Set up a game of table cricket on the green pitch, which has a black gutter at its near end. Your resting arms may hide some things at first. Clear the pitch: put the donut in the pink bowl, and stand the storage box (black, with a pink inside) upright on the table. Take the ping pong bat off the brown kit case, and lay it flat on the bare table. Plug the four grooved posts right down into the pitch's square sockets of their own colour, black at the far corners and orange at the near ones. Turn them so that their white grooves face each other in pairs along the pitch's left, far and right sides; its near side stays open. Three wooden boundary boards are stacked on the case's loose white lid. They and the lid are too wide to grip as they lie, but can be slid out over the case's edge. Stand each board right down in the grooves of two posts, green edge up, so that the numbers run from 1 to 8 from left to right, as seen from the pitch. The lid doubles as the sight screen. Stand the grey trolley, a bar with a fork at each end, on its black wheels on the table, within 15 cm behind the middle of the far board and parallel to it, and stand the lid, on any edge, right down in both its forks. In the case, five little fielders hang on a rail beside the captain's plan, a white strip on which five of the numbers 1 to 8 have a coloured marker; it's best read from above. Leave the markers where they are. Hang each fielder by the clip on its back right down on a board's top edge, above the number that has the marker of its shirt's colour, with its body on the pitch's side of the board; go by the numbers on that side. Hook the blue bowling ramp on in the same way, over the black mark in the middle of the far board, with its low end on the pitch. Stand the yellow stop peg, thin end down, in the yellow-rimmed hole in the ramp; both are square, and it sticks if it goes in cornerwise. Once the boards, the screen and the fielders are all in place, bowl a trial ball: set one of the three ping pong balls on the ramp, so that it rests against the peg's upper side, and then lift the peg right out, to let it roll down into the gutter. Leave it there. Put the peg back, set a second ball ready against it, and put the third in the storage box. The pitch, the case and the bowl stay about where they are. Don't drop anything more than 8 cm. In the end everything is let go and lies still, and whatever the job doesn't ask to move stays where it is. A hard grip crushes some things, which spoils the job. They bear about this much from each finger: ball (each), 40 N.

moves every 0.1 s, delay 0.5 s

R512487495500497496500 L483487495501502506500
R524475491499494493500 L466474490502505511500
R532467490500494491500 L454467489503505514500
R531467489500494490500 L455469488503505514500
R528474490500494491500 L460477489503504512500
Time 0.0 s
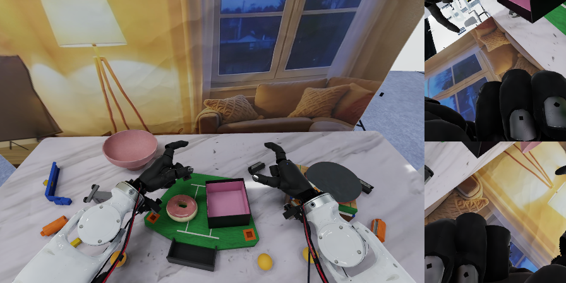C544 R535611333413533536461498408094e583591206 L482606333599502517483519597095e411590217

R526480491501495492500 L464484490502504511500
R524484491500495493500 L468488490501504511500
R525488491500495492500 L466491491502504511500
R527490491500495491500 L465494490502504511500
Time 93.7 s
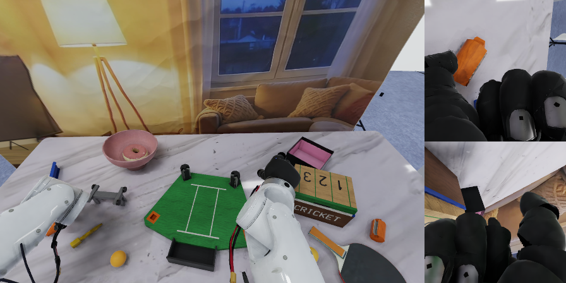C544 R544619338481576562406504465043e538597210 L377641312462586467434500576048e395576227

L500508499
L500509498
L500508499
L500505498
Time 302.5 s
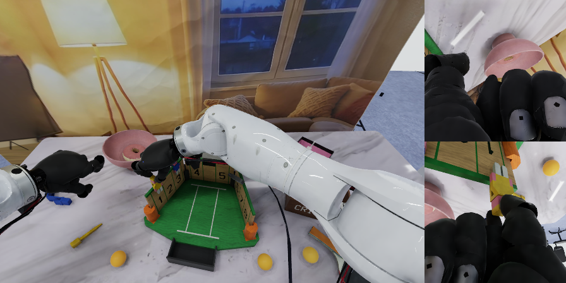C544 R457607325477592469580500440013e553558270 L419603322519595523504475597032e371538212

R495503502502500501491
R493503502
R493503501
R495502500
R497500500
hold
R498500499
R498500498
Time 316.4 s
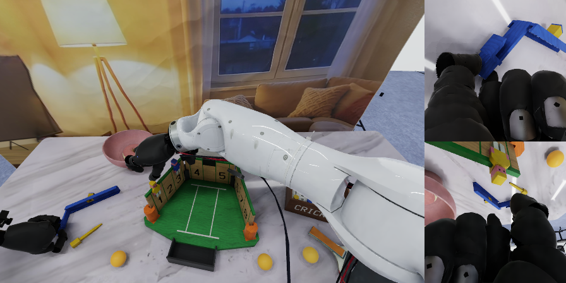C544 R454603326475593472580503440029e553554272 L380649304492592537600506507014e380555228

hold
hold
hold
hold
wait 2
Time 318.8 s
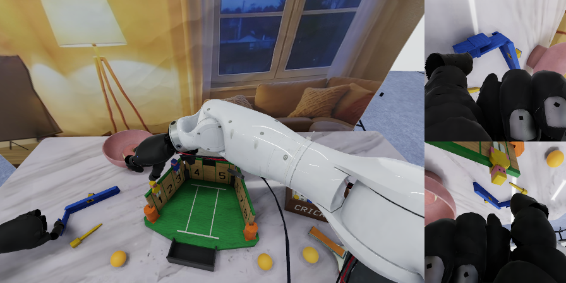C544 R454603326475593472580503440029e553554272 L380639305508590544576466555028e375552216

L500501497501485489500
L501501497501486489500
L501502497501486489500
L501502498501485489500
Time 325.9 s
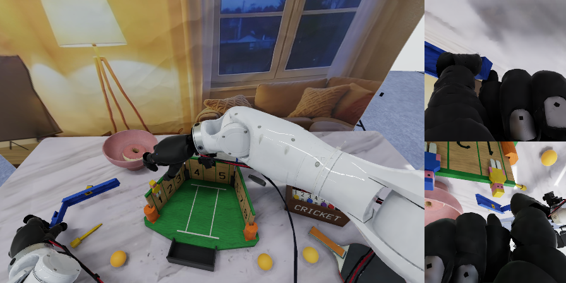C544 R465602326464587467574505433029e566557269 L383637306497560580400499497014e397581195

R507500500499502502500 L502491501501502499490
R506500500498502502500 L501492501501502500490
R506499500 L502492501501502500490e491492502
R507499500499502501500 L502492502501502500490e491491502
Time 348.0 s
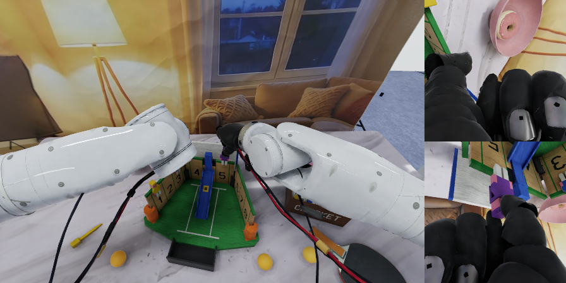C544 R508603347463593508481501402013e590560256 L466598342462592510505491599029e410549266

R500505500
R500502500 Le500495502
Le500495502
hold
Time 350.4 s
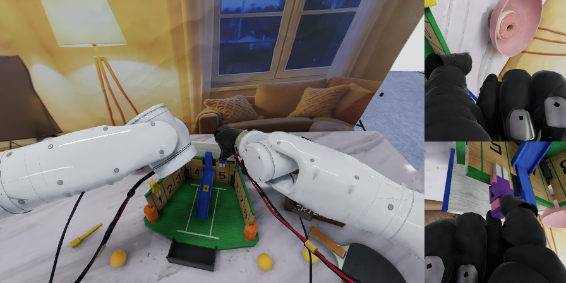C544 R506611351463593509482502402013e586563257 L466598342462592510505491599029e410548267

R500506500
R500503500
hold
hold
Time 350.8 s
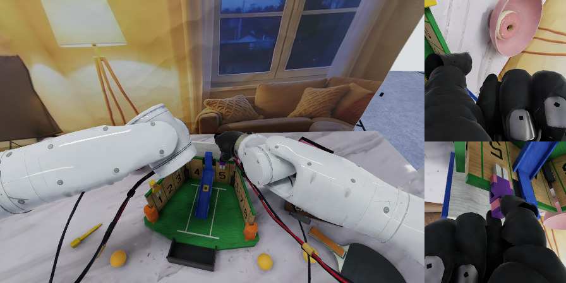C544 R506613351463593510481503402013e586564257 L466598342462592510505491599029e410548267

hold
R500501500501500500522
R500501500501500500522
R500501499500500500514
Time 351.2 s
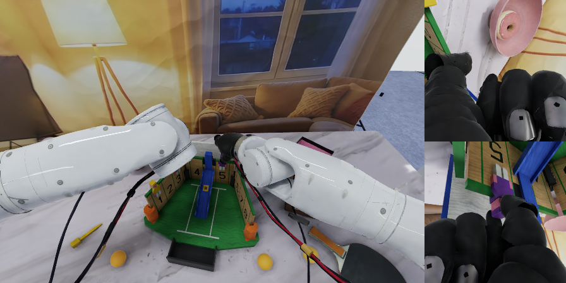C544 R506614351463593509481502402013e585565256 L466598342462592510505491599029e410548267

hold
hold
hold
hold
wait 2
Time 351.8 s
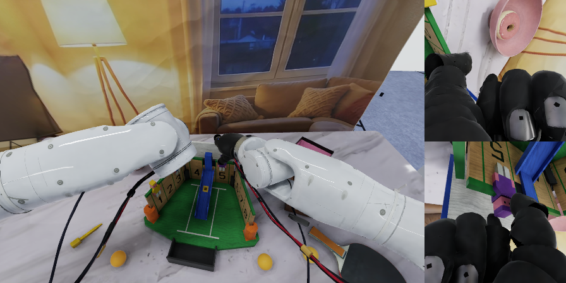C544 R506615351463593510481503402029e586564256 L466598342462592510505491599029e410548267

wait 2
R507481499501498499500
R513461498501495498500
R523458499503489495500
R531466499505484493500
R538478498504484492500
R537483497504485492500
R523489499503492495500
R523492498503491495500
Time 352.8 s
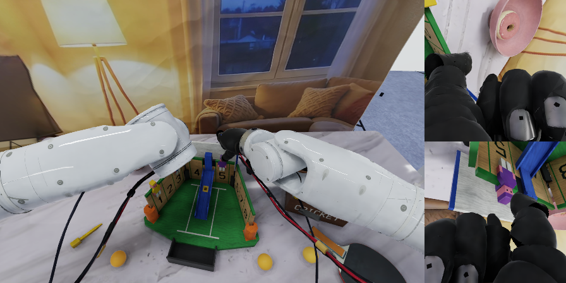C544 R510604349466594508491505401029e592559255 L466598342462592510505491599029e410548267

R528493494503485493500
R539494498504485492500
R539497498504485492500
R538502497504485492500
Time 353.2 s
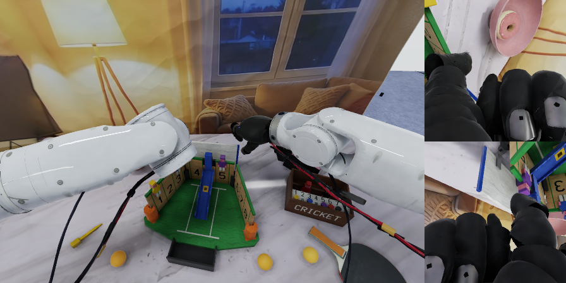C544 R524598348474596507510510401029e602551251 L466598342462592510505491599029e410548267

R538505497504485492500
R537510497503485492500
R536512498503486492500
R523508499502492495500
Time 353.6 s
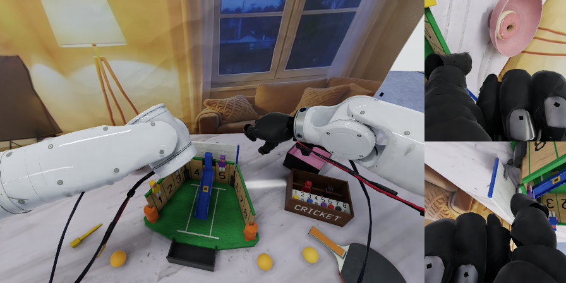C544 R535596344483598506536512407029e607547248 L466598342462592510505491599029e410548267

R522510499502492496500
R526515497503488494500
R524514498501492495500
R520515498501491496500
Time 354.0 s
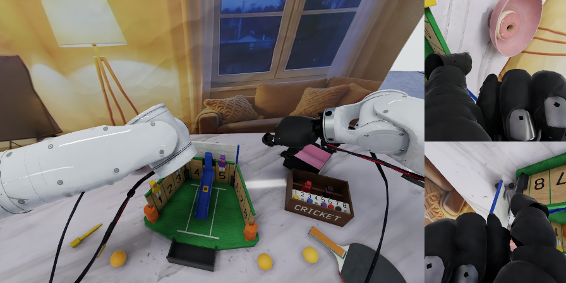C544 R549600342493599508558511420029e609544246 L466598342462592510505491599029e410548267

R523519498502488495500
R522518498501491495500
R521519498502492496500e496493509
R521522497502490495500e493492511
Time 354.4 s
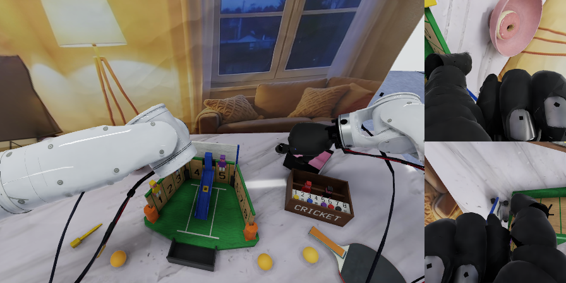C544 R559605341499599511569508428029e609544246 L466598342462592510505491599029e410548267

R525524497501490493500
R514513500501495497500
R508512501501497498500
R507514500501496498500
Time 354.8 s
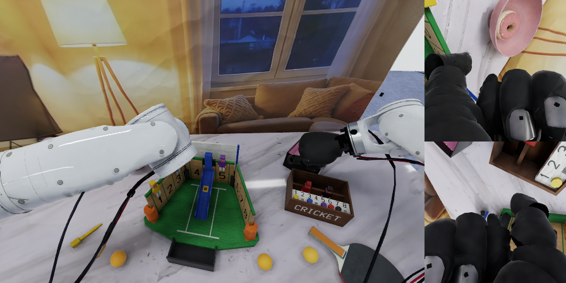C544 R567613339502599515580507441029e608544248 L466598342462592510505491599029e410548267

R506515499500497499500
R506513500500498499500
R505511500
R503508500500499499500
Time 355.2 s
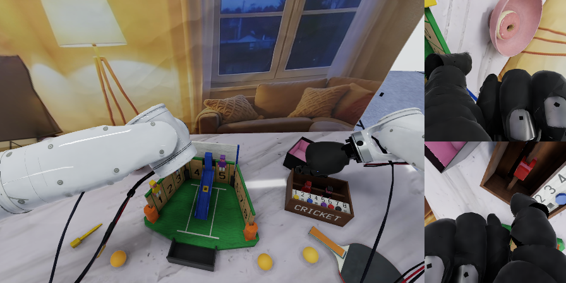C544 R574620338507598517586502450029e605543251 L466598342462592510505491599029e410548267

R503507500501498499500
R502507500
R503508499500499499500
R503507500e495498506
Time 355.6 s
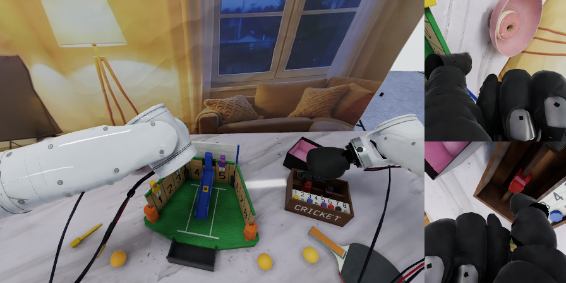C544 R576625338508598518588501453029e603545253 L466598342462592510505491599029e410548267

R501504501e496497505
R502501501
R500498501
R499498502
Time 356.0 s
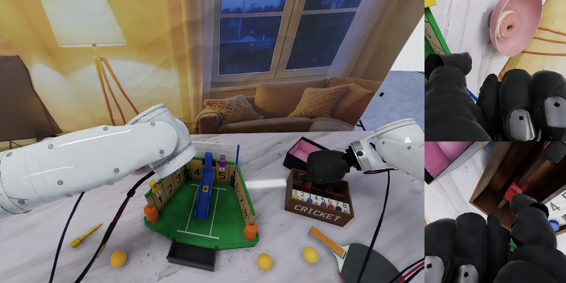C544 R578628338509598519589501455029e602545254 L466598342462592510505491599029e410548267

R500499502
R500499501
hold
hold
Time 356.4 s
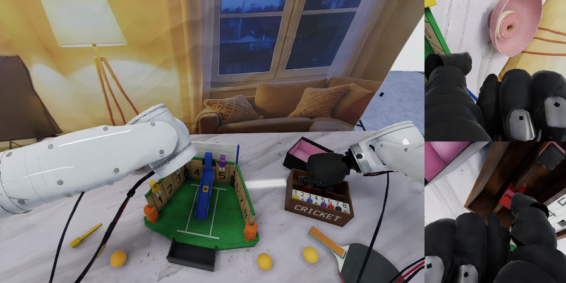C544 R578630337509598518589500455029e601545255 L466598342462592510505491599029e410548267

hold
hold
R501503501500500499493
R500506501500500499493
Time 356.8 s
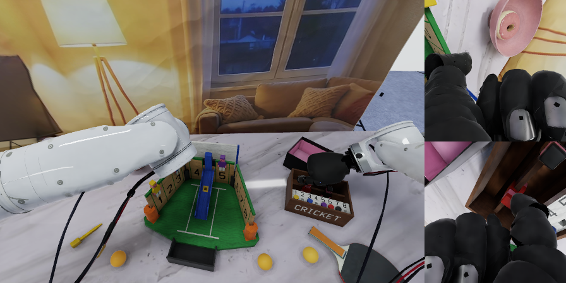C544 R578629337509598519589500455029e601545255 L466598342462592510505491599029e410548267

R498508500
R498509498
R498507499
R498508499499500499500
R497509499
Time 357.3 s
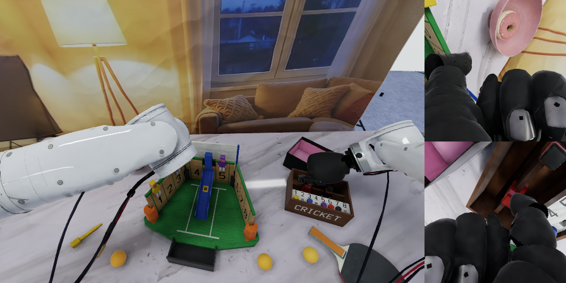C544 R578630338509598519589500455025e600545255 L466598342462592510505491599029e410548267

R498509499
R498509499499500499500
R498507499
R498505499
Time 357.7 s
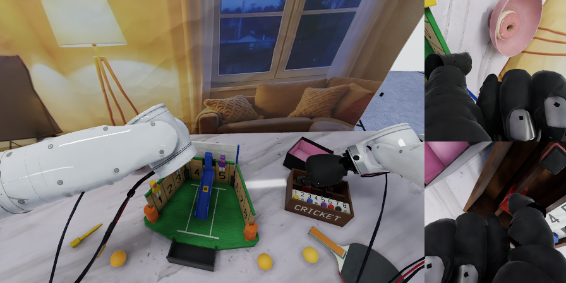C544 R578632338510598519589499454025e599547256 L466598342462592510505491599029e410548267

R499503499
R499502498
R498501498
R498501498
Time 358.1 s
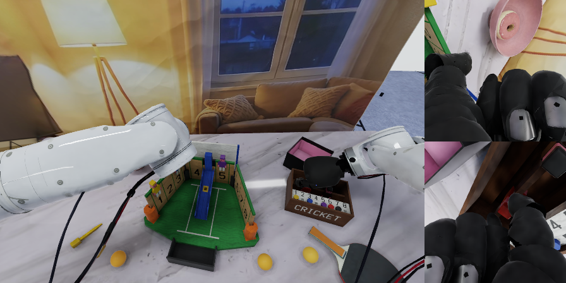C544 R577635338511598518589498454025e597548257 L466598342462592510505491599029e410548267

R500501499
hold
R501500500500501500476
R501500500500501500476
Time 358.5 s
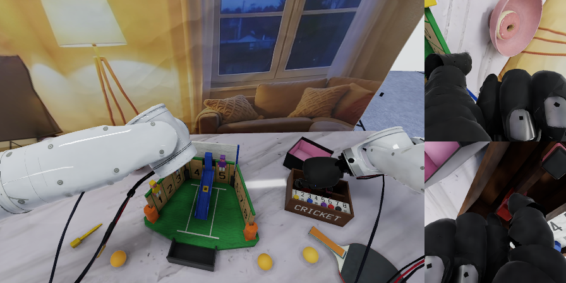C544 R577635338511598518589498454025e597548257 L466598342462592510505491599029e410548267

R500500500500500500491
R499500500500500501491
R499500500500500501491
hold
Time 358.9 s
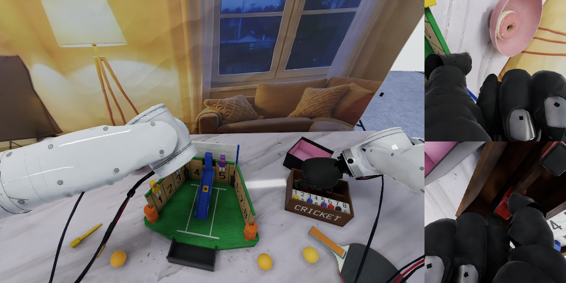C544 R577636338512598518589498454012e597548257 L466598342462592510505491599029e410548267

hold
hold
hold
hold
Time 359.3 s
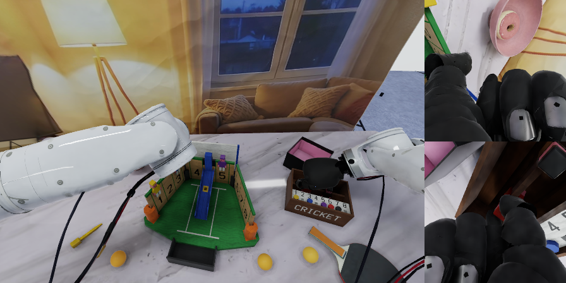C544 R577636338511598517589498454012e597548257 L466598342462592510505491599029e410548267

R500495501
R500490501
R501484502
R502481502
R500475501
R499471500
R484463506503502499491
R469457511505505499491
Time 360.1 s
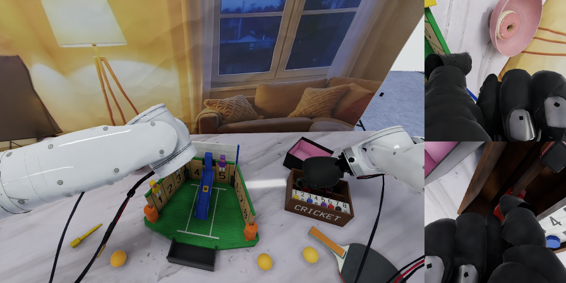C544 R577633338511598517589498454012e599546256 L466598342462592510505491599029e410548267

R461463510506504500491
R466474508505504500492
R468481506504504500492
R480488503503502500492e501492501
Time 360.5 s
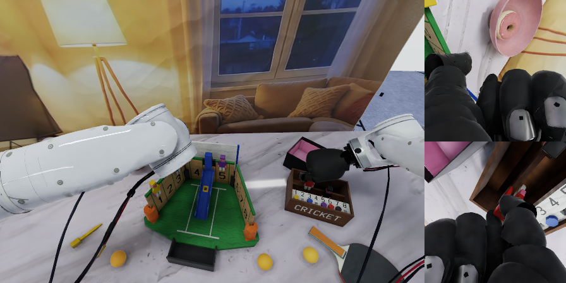C544 R576623339513598518587497452012e603542253 L466598342462592510505491599029e410548267

R478491503503504500492e501492501
R475491505503507499492
R465489504504506500492
R475492503503504500492
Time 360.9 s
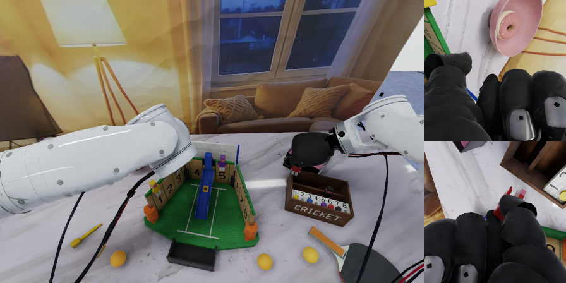C544 R561611343515596523584500445012e607539251 L466598342462592510505491599029e410548267

R474493501502505501492
R471491503503510501492
R461488502503510502492
R474493500502505501492
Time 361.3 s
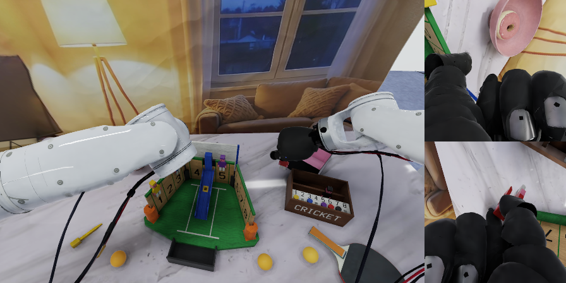C544 R551607345518595527578503437012e606538251 L466598342462592510505491599029e410548267

R476492498501508501492
R473490499501515502492
R471490497501509502492
R475492493499510502492
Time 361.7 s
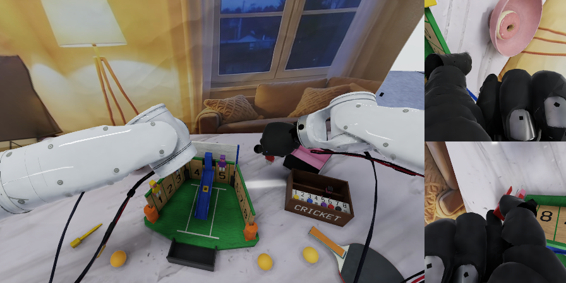C544 R541604347520594527571506429012e605539253 L466598342462592510505491599029e410548267

R476491493498516503492
R472490488497516504492
R476492486496517503492
R482495483494517503492
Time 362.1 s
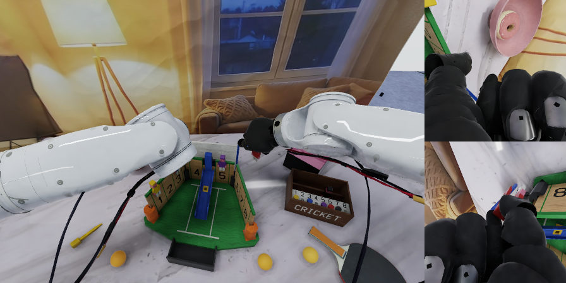C544 R529601347522594526558509419012e601540256 L466598342462592510505491599029e410548267

R483496480493516504492
R491506488496509503492
R496514495499502501492
R503517497499502500492
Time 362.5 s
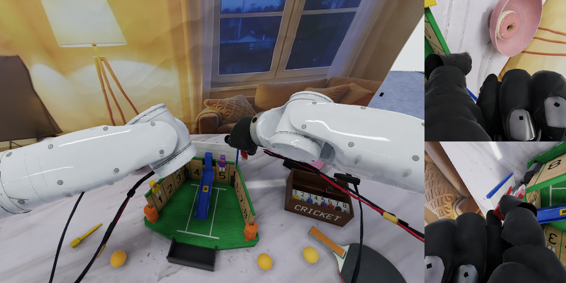C544 R522598344523596517537507407012e597542260 L466598342462592510505491599029e410548267

R502514498
R501511499
R501510499499501500492
R502509499
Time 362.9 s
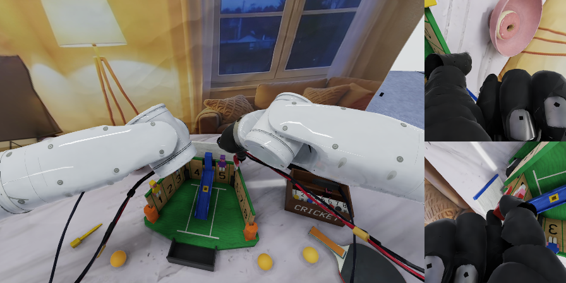C544 R517599338521598506519502402012e593544262 L466598342462592510505491599029e410548267

R501508499
R502508499499501500492
R502508499
R501505499
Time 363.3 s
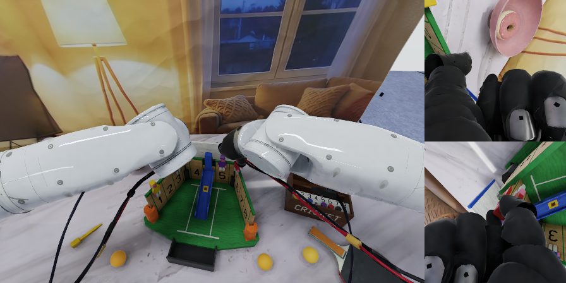C544 R518604338521598505517501402012e592546262 L466598342462592510505491599030e410548267

R500502499
hold
hold
R502503501501504499492
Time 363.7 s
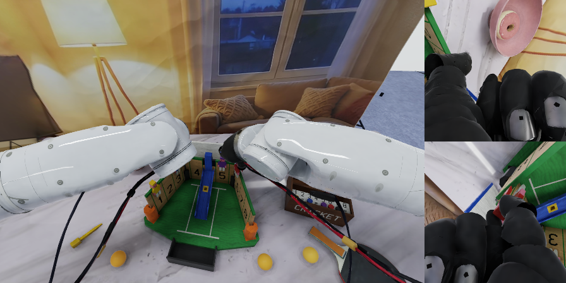C544 R518607337521598503516500401012e592547261 L466598342462592510505491599030e410548267

R504505502502507499492
R503507501501507500492
R503506501500505500492
R502503500
hold
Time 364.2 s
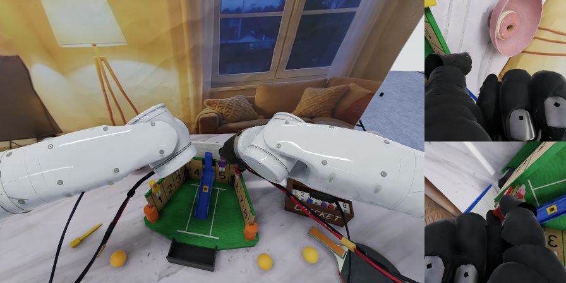C544 R519607338521598504514501401012e592548262 L466598342462592510505491599030e410548267

hold
hold
R501504500
R501507500
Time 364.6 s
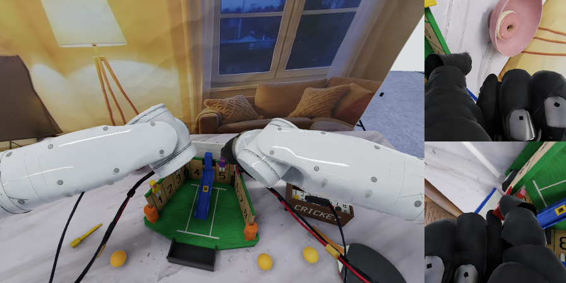C544 R519609338521598503507502400012e591549262 L466598342462592510505491599030e410548267

R500507500
R500506500
R500507500
R500507500
R500507500
R500507500
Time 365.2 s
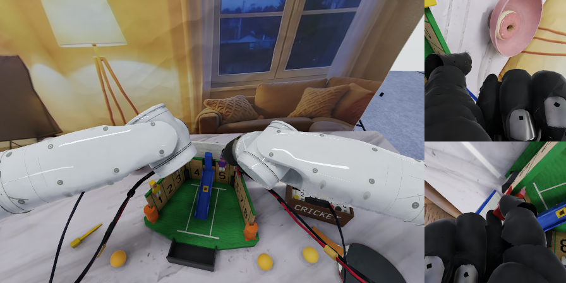C544 R520611338521598503507502400012e590549262 L466598342462592510505491599030e410548267

R500506500
R500503500
hold
hold
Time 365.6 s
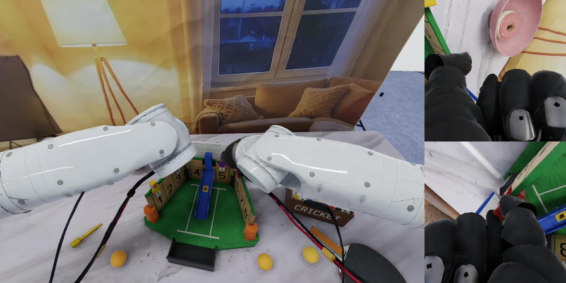C544 R520613338521598503507502400012e590550262 L466598342462592510505491599030e410548267

hold
hold
hold
hold
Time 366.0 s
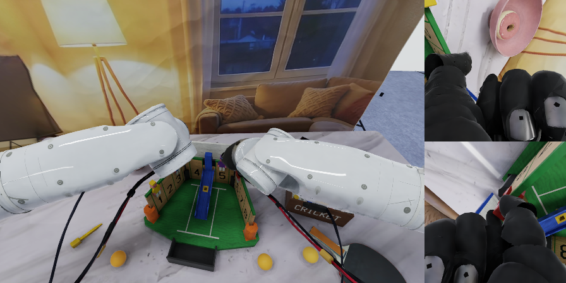C544 R519615338521598503507502400012e590551262 L466598342462592510505491599030e410548267

hold
R500500500
hold
hold
hold
R501500500500500500517
R501500500500500500517
R500500500500500500510
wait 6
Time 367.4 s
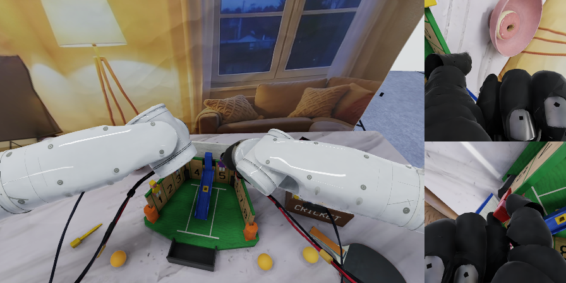C544 R520615338521598503507502400022e591550261 L466598342462592510505491599030e410548267

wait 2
R509484500500496500500
R518469499500493500500
R531475501501490500500
R535491499501487500500
R536500497500489499500
R535502497499489499500
R536504497499487499500
R536505498499489499500
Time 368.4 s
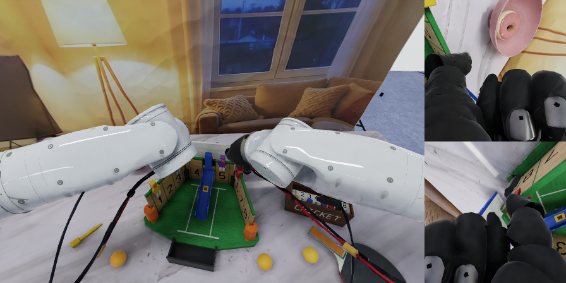C544 R525607338521598506518502402022e597547258 L466598342462592510505491599030e410548267

R537506498500489499500
R537507498500488499500
R538508498499490499500
R536509499499489499500
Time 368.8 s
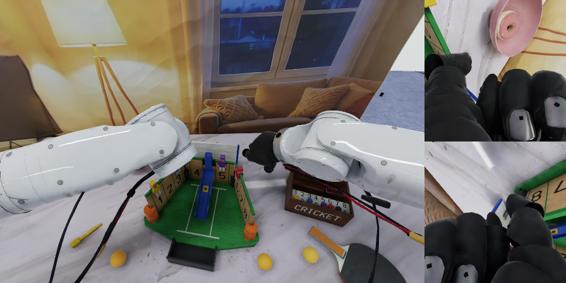C544 R539607336520598509537501407022e607543249 L466598342462592510505491599030e410548267

R537511498499488499500
R537512498499490499500
R537513498499490499500
R537514498499488499500
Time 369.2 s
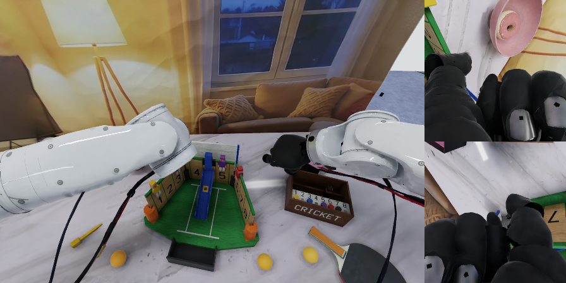C544 R553609335518598512553501415022e612540243 L466598342462592510505491599030e410548267

R537514498499489499500
R536515498499490499500
R533516498499489500500
R531516498499490500500
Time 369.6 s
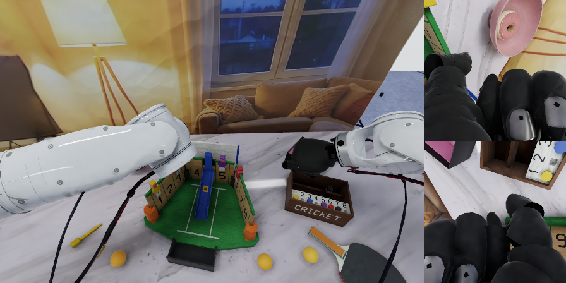C544 R566613334516597516568500427022e614539240 L466598342462592510505491599030e410548267

R522511499499494499500
R515512500499496499500
R511514500500496500500
R512515499500496499500
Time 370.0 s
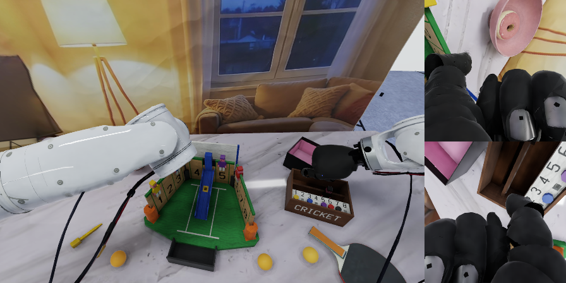C544 R578618333514597518579500439022e613539241 L466598342462592510505491599030e410548267

R510513498499497499500
R507511499
R506509499499498499500
R505509498
